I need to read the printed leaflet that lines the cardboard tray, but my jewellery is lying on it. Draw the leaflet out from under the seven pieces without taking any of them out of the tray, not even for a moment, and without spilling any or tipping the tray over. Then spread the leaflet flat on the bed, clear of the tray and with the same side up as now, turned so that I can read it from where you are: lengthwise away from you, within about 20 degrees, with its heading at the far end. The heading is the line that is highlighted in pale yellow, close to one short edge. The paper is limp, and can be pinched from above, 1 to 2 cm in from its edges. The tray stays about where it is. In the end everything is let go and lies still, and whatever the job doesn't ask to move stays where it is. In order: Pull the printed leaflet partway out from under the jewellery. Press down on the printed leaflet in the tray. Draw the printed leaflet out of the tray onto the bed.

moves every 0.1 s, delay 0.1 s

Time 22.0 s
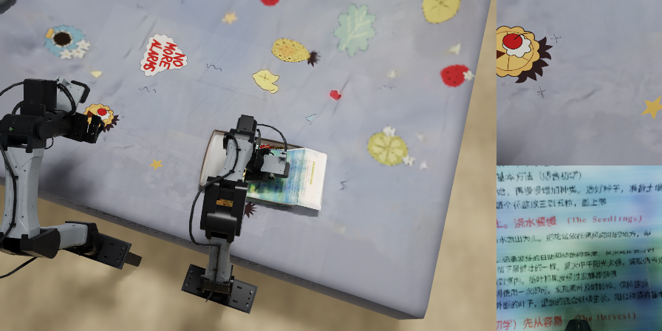C573 R513834342553582481478492403000 L390765364516588544595499468098

R478512507503500508500
R480512506503500508500
R482511506503500508500
R483511506502500508500
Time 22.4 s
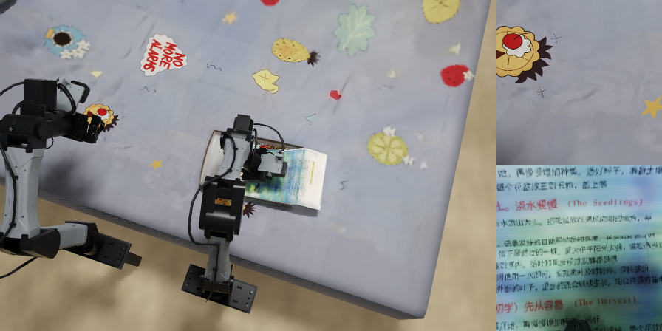C573 R511834342554582481478492403000 L390765364516588544595499468098

R484511506502500508500
R500500500500500500500
hold
hold
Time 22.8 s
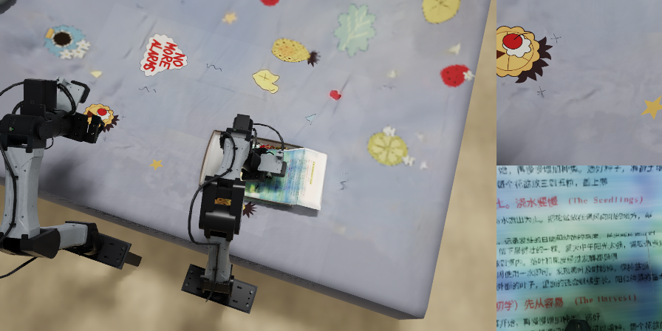C573 R511834342554582481478492403000 L390765364516588544595499468098

R498501501
R498501500
R498501500
R498501500
R498501500
R498501500
R498501500
R498501501
R498501500
R500499500
R503496499
R509489496
R514481494
R517467494
R521453493
R522437498
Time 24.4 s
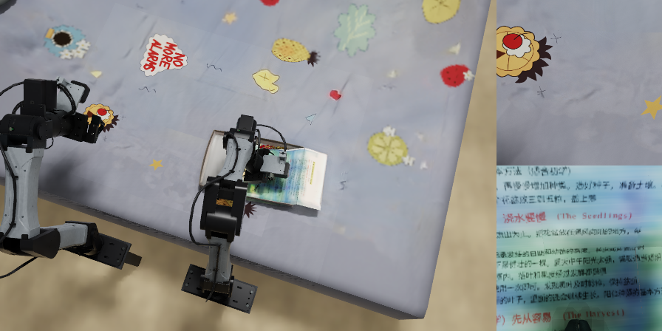C573 R513833340551583478478488403000 L390765364516588544595499468098

R521426502505499499500
R528425500505498502500
R536430493504497505500
R546437488502497508500
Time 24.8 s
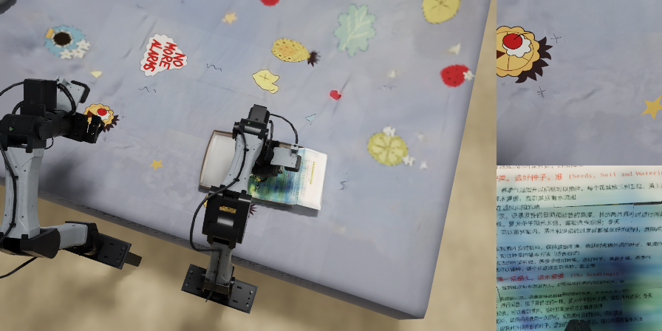C573 R520817342549585480478490403000 L390765364516588544595499468098

R550441486502495509500
R547445488502494509500
R543454489501493510500
R530470491499493509500
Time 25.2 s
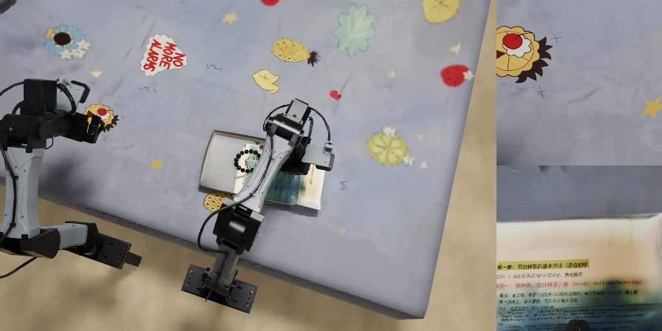C573 R537799339541590484478493403000 L390765364516588544595499468098

R520481492498493508500
R507488493498494505500
R502489497499496502500
R502489499
